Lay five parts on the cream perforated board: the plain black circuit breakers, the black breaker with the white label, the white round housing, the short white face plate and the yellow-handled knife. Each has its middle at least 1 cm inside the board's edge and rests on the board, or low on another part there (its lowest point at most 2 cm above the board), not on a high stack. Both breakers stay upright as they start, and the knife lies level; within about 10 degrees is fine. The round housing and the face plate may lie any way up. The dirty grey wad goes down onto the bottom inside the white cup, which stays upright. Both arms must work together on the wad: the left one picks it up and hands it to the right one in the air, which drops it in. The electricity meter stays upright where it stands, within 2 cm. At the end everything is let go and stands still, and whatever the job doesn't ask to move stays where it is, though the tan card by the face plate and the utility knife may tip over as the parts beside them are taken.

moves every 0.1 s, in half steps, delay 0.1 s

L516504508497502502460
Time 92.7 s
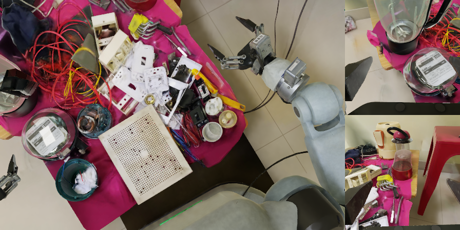C582 R534702336433526569572499570102e621712206 L395704255484558580598498521101e418657105

L533506518492504506460
L572512536484508509460
L596514549480510513468e402470593
L614518550473514517480e384468633
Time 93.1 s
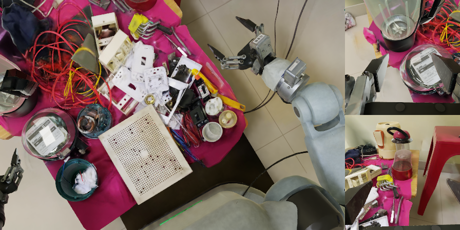C582 R534702336433526569572499570102e621712206 L406706261482565574598506519050e406655118

L612526544469516518490
L598522535472518516500
L575520524476516515500
L557518513476518515500
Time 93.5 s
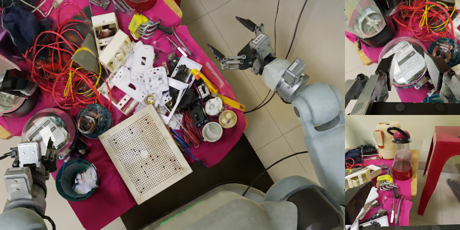C582 R534702336433526569572499570102e621712206 L423711266481576561598518509041e389649144

L550520507474524515500
L542526499466528518500
L541534492458532521500
L531536485459532523500e564316640
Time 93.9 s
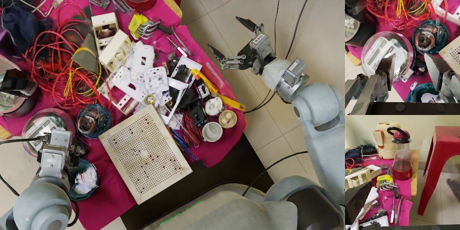C582 R534702336433526569572499570102e621712206 L435717267483587546595527485041e387631170

L523538478462530523500
L515534476467524519500
L513530478472522513500e592400586
L504518485482514509500e574428557
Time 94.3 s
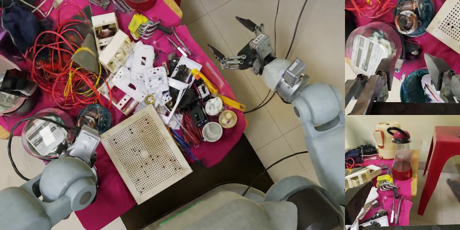C582 R534702336433526569572499570102e621712206 L442725262480594527585530458041e400603194

L496510491487508510500
L498506497494504505500
hold
Le508492501
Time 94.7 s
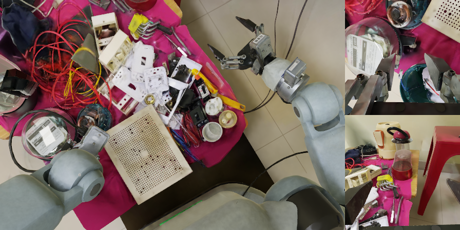C582 R534702336433526569572499570102e621712206 L442727260476595520581531450041e409594202

Le508492501
hold
hold
hold
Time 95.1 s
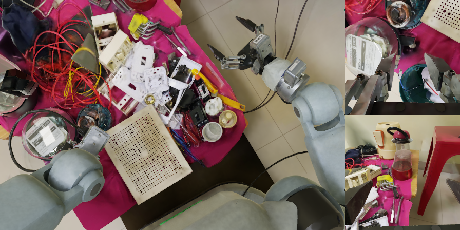C582 R534702336433526569572499570102e621712206 L442727260477595520581530450041e410594202

L499508498498492501486
L498518497498484501486
L494536495494474502491e560478565
L490550490490464503500e568486582
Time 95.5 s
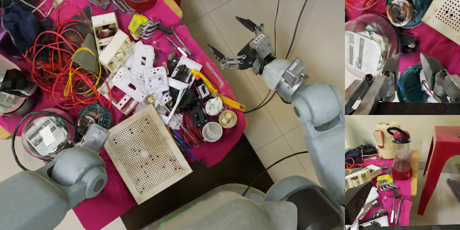C582 R534702336433526569572499570102e621712206 L442730260475595517585530457028e413593207

L481562494489458506500
L480572497491456504500
L480572500492462503500
L479566505492470503500e470576550
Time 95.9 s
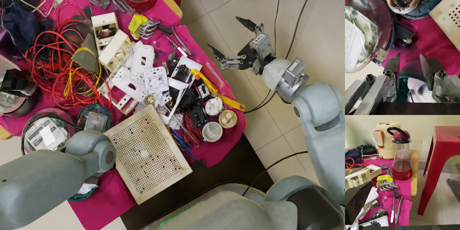C582 R534702336433526569572499570102e621712206 L439744258470595501594530484028e421598223

L484550505494480502500e455574526
L497540502496486498500
L501518502499492498500
L498506501e490514500
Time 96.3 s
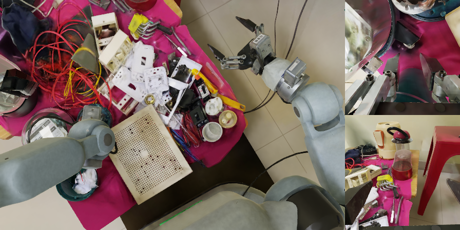C582 R534702336433526569572499570102e621712206 L437751259469595495595531493028e417607229

Le490508497
hold
hold
hold
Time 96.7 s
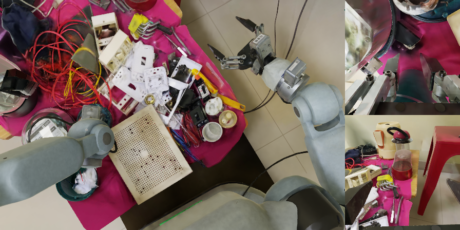C582 R534702336433526569572499570102e621712206 L436752259469595495595531494028e415609229

hold
L500512500499496498500
L494522499499490496500
L492532499499490496500e461544491
L488536497499492496500e457552489
L494534495499494496500
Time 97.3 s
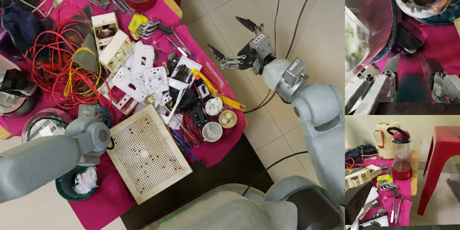C582 R534702336433526569572499570102e621712206 L435757259472596493596528499028e412614229

L495530496
L495522496
L495516496e482524493
L496508498e484518492
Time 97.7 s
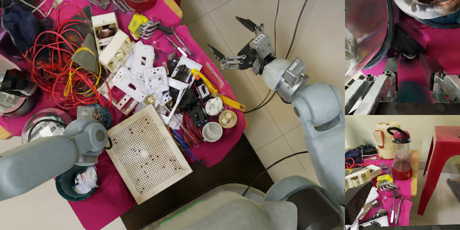C582 R534702336433526569572499570102e621712206 L433761258472596492596528500028e409619229

hold
hold
hold
L502502499500500500495
L502502499500500500495
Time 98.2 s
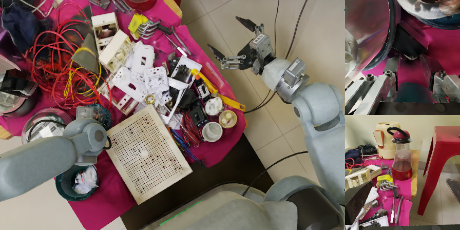C582 R534702336433526569572499570102e621712206 L433762258472596492596528501027e407621228

L499504498500500500492
L499504498500500500492
L499506498500500500492
L496506498500500500492e488514494
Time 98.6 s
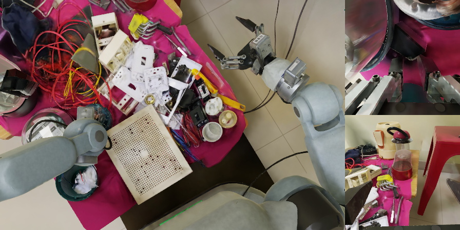C582 R534702336433526569572499570102e621712206 L434762259473596493596527500016e407622228

L496506498500500500493e488514494
L498504497
L508502494
L518500491
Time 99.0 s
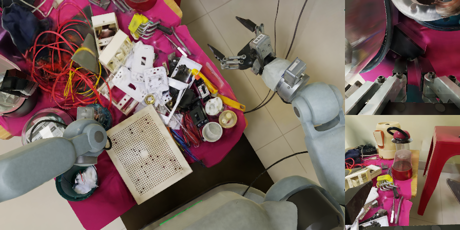C582 R534702336433526569572499570102e621712206 L434762259473596493596527500011e406623227

L526492491
L530482490
L524462499500504503500e498490494
L519448506501510504500e500484490
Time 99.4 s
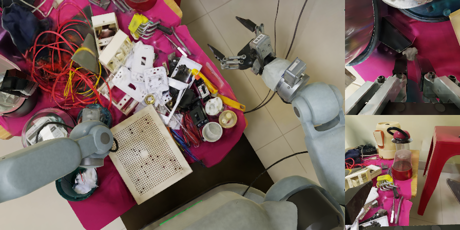C582 R534702336433526569572499570102e621712206 L438760257472596492596528500011e407622229

L519456506501510504500
L512466503501510504500
L507480502500506503500
L501490502
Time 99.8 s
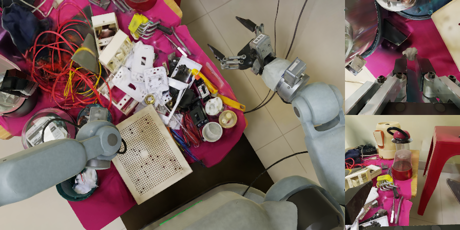C582 R534702336433526569572499570102e621712206 L441753258469595494595530494011e408619228

Le495504496
Le494504495
hold
hold
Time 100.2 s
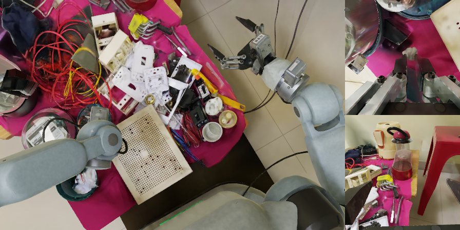C582 R534702336433526569572499570102e621712206 L441752258469595494595531494011e408619228

hold
R493502488506494498460 L504484499505506496500
R487504475510486497460 L509470498508510491500
R473514450517474492460e534454475 L519456498517518482500
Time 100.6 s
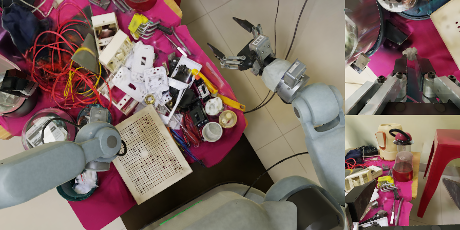C582 R532701333429523567568495573073e623709204 L442750258471596498595528491011e404618221

R465518436524468489463e537448475 L524446502523524478500
R458526419528460487475 L534440499529524471500
R454526415530456487486 L542438503531520465500e448490349
R454526415532456486500 L550442507532510459500e458504349
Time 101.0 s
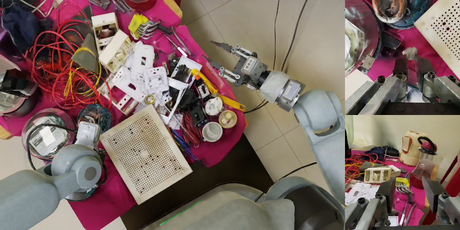C582 R524703320417516553548475584038e627703201 L447740260489598518597514481010e395617202

R453526413532456486500 L547446513532502456500
R454522415530456487500 L552458516529498456500
R453520413533454488500 L555464521529498459500e482550402
R454520415533454488500 L554470522529500459500e489552418
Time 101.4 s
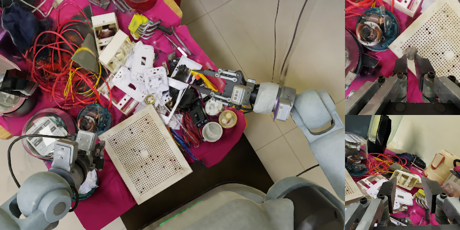C582 R515707302405515527516451585037e631699204 L457729264519590540597489478010e387624173

R452518416533456488500 L550476520528500457500
R449516421532458489500 L548478521528498454500
R444514422530458490500 L549480523528498454500
R445512439526466491500 L544482519526498458500
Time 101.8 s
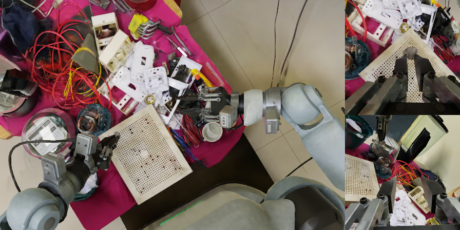C582 R505711286402520501486432572037e633699213 L469723269545568558589465472010e386635160

R445510453521472495500 L541484519525500459500
R438510464510484497500 L534490515519500466500
R431512471503494500500 L526496511517498472500
R442508478 L519498506511500482500
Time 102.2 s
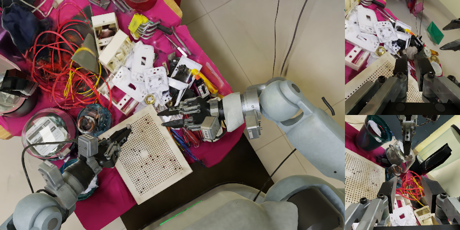C582 R494715277404526489473425560037e633702225 L477718274560542568578448464010e385641159

R458504487 L514504502506500488500
R479500495 L505502504504500495500
R492498499
hold
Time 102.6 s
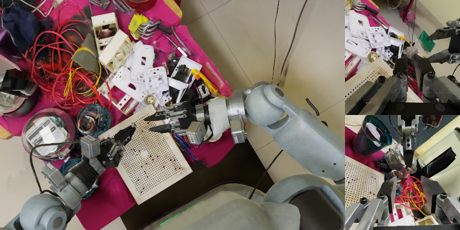C582 R487716275404525488473425560037e629707228 L479718275562534570574444462010e384643162

hold
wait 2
R486502501
R470504500
R460504497
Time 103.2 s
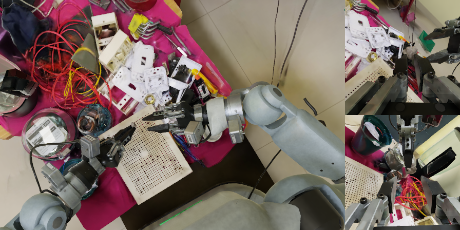C582 R485716275404525488473425560037e628708229 L479718275563534570573444462010e384643162

R459504495
R466504495
R474504495
R486502498
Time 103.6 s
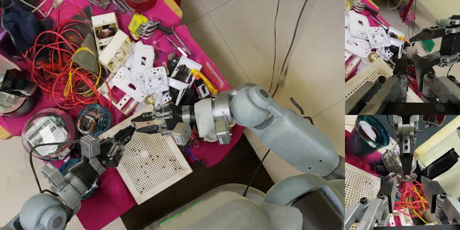C582 R478717274404525488473425560037e624713232 L479718275563534570573444462010e384643162

R494500499
hold
hold
hold
R500500500500500500474
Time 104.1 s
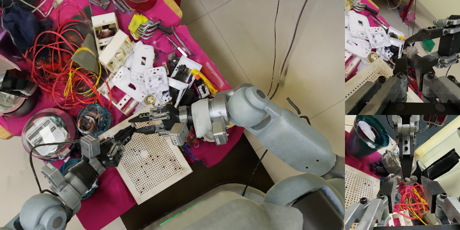C582 R477717274404525488473425560037e622714233 L479718275563534570573444462010e384643162

R500500500500500500474
R500500500500500500482
R500500500500500500495
hold
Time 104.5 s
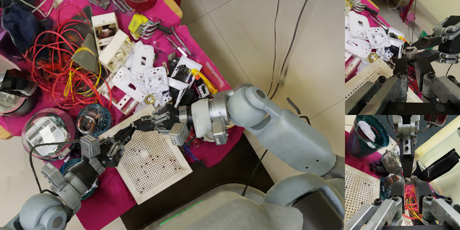C582 R477717274404525488473425560014e622714233 L479718275563534570574444462010e384643163

hold
R500500500500500500495 L499500498500500500524
R500500500500500500508 L498500497500500500524
R503498500505496494500 L488494487500500500517
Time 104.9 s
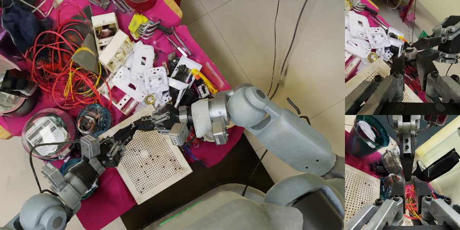C582 R477717274404525488473425560012e623714234 L479718275563534570573444461022e384644161

R508498501509492488495 L481488477
R523494501518482477495 L456476461
R534494502525474469495 L435468446
R540490507531470465495 L404466454500488513500
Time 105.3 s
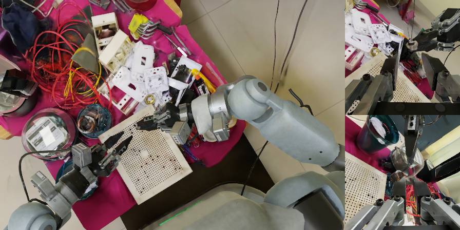C582 R480718274409537482459425551011e624710243 L473715267564535569573444461032e389648145

R542496506531468462495 L385464466497482527500
R541500505531468465508 L377458482501478534500
R539504506531470467500 L372464493501478539500
R535506504525476474500e495434581 L371470494498478541500e541506462
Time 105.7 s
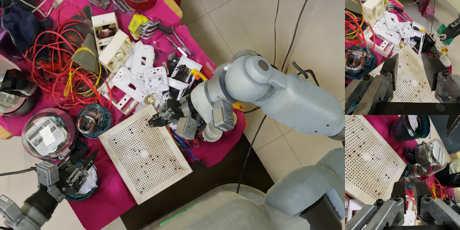C582 R489718275427564474431431524011e624700265 L451711260547549574586458472032e408664115

R530506503519480479500e502432566 L370472492497478540500e524488475
R548520501521478477500 L377480489496480538500
R566526501522474476500 L383480490496480535500
R590536503527470470500e527424520 L401482491497484530500
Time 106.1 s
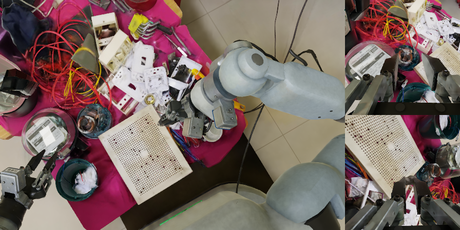C582 R498721276443578474419442502011e624689276 L426707258521560577598483486032e414665110

R604540503531466465500e530416517 L418484491496486525500e501464492
R612544504531466462500 L442492493498490517500
R608542502531466465500 L463494497498494511500
R593544498528468467500 L480498500499496506500
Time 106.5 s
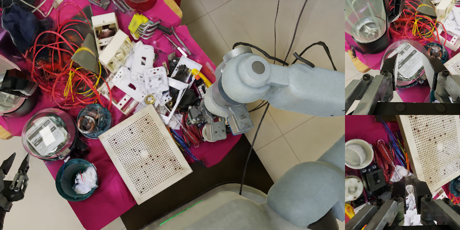C582 R518729277470594483410466472011e628676279 L411705256505564577600498495032e415660108

R578546492523472471500e510438513 L493498500e499472498
R558554484519482471500 Le499466498
R542558479515492474500
R525548479510494480500
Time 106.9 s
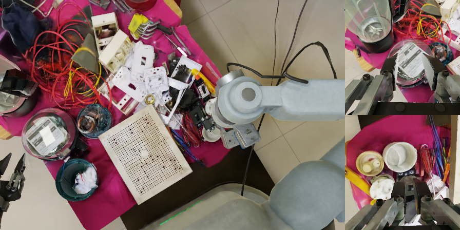C582 R532739277491600496411491455011e628667282 L409704256503565576600500496032e414657108

R517536482506496485500
R508518491501498492500 Le499476498
R505506494 Le499476498
hold
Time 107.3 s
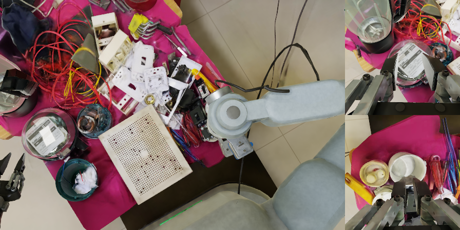C582 R535745274500600499412500453011e623665289 L409704256503564576600500496032e414655108

hold
hold
hold
hold
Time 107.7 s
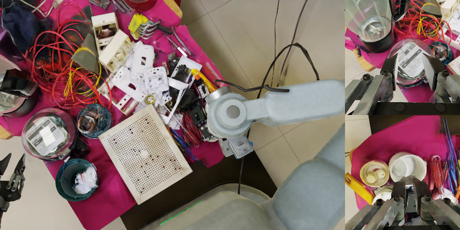C582 R535746274500600499412500453011e623665289 L409704256503565576600500496032e414654108

hold
hold
hold
R501516502
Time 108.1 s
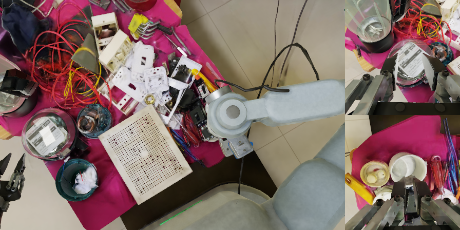C582 R535746274500600499412500453011e623665289 L409704256503564576600500496032e414654108

R504532502
R505550496
R504558495
R503548490e493502508
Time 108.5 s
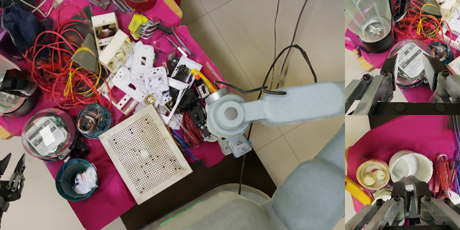C582 R535752275500600501412500453011e623666288 L409704256503564576600500496032e414654108

R503536490e493496508
R502518499
R500506497
hold
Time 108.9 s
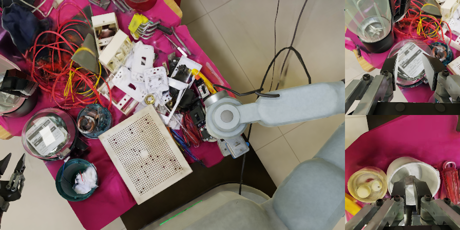C582 R536758274501600499412500453011e622666289 L409704256503564576600500496032e414654108

hold
R497498500501500502516
R497498500501500502516
R498482497500500500512
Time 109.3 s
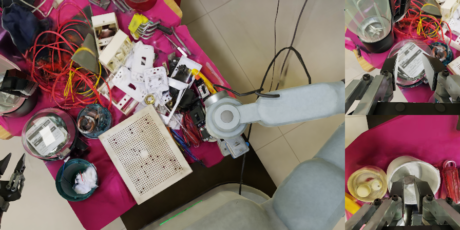C582 R536758275500600500412500453019e622666289 L409704256503564576600500496032e414654108

R499464498
R498438511
R501420522e514458495
R506434555e520456487
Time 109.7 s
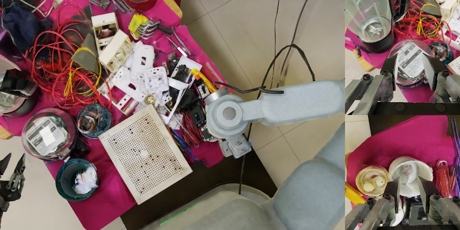C582 R536748274501600498412500453026e623663288 L409704256503564576600500496032e414654108

R511454582504496502500
R516480588
R514494586503500500500
R512500560
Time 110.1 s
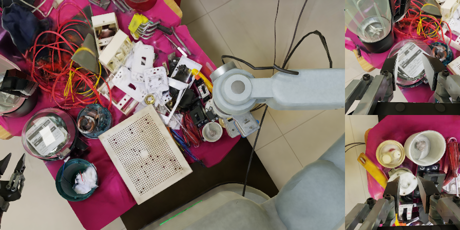C582 R538742289501600499414500450026e627658286 L409704256503564576600500496032e414654108

R511500544
R504500522
R501498512
R500498503
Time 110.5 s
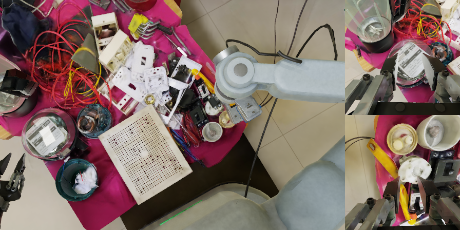C582 R540743294501600499413500450026e627657285 L409704256503564576600500496032e414654108

hold
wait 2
R498504501503490500540
R496508501503480500540
R495516494499470498538
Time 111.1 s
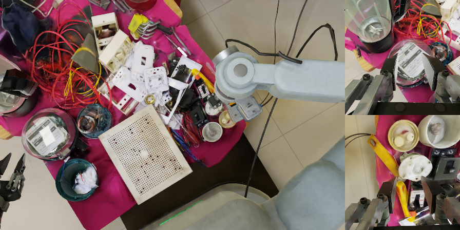C582 R539743295500600501415501447046e627657285 L409704256503564576600500496032e414654108

R492522493497462500519
R492526493497460500508
R495526496499458498500
R506526505502458496500e422310543
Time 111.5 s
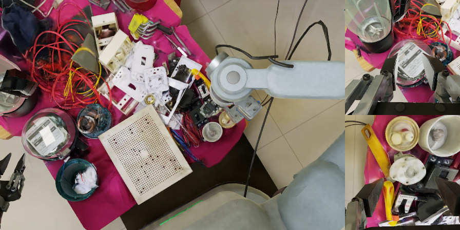C582 R535746293498600499430498429074e623651289 L409704256503564576600500496032e414654108

R523526511502458493500e422324533
R538528517504470492500e437362519
R539528519504482492500e451410511
R524528509501496494500
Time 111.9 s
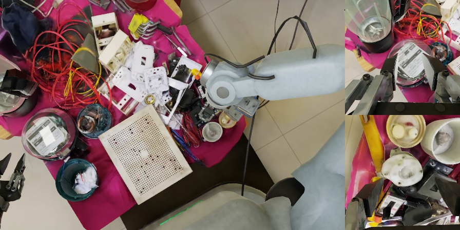C582 R535751294498600500446499416074e613630295 L409704256503564576600500496032e414654108

R508528501
R506518498e477488512
R505508496e479482508
R504502502
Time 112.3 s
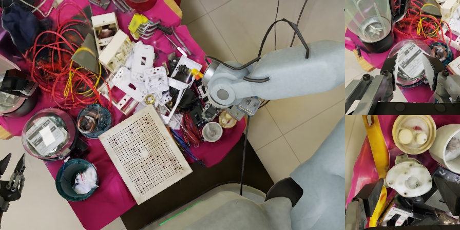C582 R536755294500600500447500415074e608626297 L409704256503564576600500496032e414654108

hold
hold
hold
R500500500502500499460
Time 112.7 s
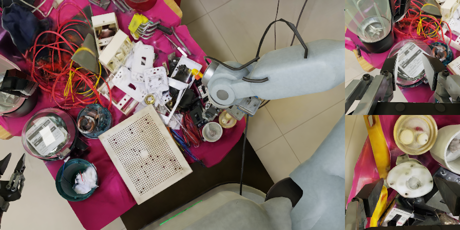C582 R537755294500600500447500415074e607624297 L409704256503564576600500496032e414654108

R500500500500500500460
R502484499500500500460e479460495
R502468499500500500460e479442488
R501444504502498499460
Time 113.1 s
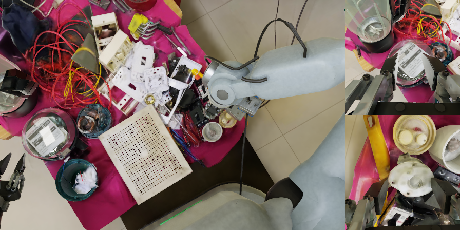C582 R537754294500600500447500415059e606621296 L409704256503564576600500496032e414654108

R500434500500500500460
R496442501e498442467
R497458502e483440473
R502478503
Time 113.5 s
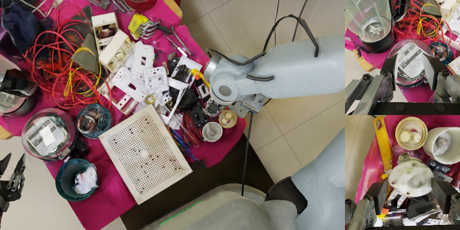C582 R536742294500600500447500415059e606610291 L409704256503564576600500496032e414654108

R503494500
R502500496
hold
hold
